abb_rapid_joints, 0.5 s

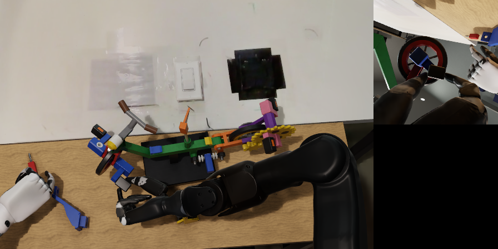R joints -88 -21 106 -11 -112 3 3, 387 122 131, 75 59 -31, -66 68 -31, 21, tips 15 89 169, 14 128 188, 6 91 124, -8 97 116, -31 110 118. L joints -24 66 -44 5 95 -3 31, 449 334 46, 75 6 -66, 24 -96 18, 37, tips -12 93 164, -12 151 170, -3 110 116, 11 112 111, 35 114 109. Camera 139 15 1118, 35 -4 -94, -12 -99 0
T_ROB_R: MoveAbsJ [-87.6,-21.3,105.8,-11.4,-112.2,3.0,3.1], vmax, fine, tool0;
T_ROB_R: g_MoveTo 21.5;
T_ROB_R: Set_thumb [14.7,89.1,168.6];
T_ROB_R: Set_index [13.5,128.5,188.3];
T_ROB_R: Set_middle [6.2,91.4,123.9];
T_ROB_R: Set_ring [-8.5,96.9,116.3];
T_ROB_R: Set_little [-30.5,110.3,118.3];
T_ROB_L: MoveAbsJ [-24.2,65.5,-44.1,5.0,94.9,-3.4,31.4], vmax, fine, tool0;
T_ROB_L: g_MoveTo 37.3;
T_ROB_L: Set_thumb [-12.3,92.7,163.7];
T_ROB_L: Set_index [-12.4,151.5,170.3];
T_ROB_L: Set_middle [-3.3,110.4,115.7];
T_ROB_L: Set_ring [10.9,112.1,111.1];
T_ROB_L: Set_little [34.5,113.6,109.3];

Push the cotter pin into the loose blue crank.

T_ROB_R: MoveAbsJ [-87.4,-21.3,106.0,-11.2,-112.3,3.1,2.6], vmax, fine, tool0;
T_ROB_R: g_MoveTo 0.0;
T_ROB_R: Set_thumb [14.8,88.7,168.8];
T_ROB_R: Set_index [13.5,128.2,188.2];
T_ROB_L: MoveAbsJ [-26.3,65.3,-46.4,5.3,100.9,-4.6,27.5], vmax, fine, tool0;
T_ROB_L: Set_thumb [-12.2,93.3,163.6];
T_ROB_L: Set_index [-12.3,150.6,170.2];
